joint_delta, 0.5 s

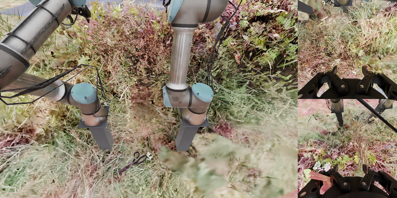R joints 87 -72 59 -76 -90 2, 612 -207 1075, 0 -1 -100, 7 100 -1, 87. L joints 71 -127 111 -102 -82 -16, 372 365 1099, 48 -1 -88, 1 100 -1, 88. Camera -554 -6 1437, 68 -3 -74, -2 -100 1

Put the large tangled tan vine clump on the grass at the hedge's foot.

R554507490502500554500
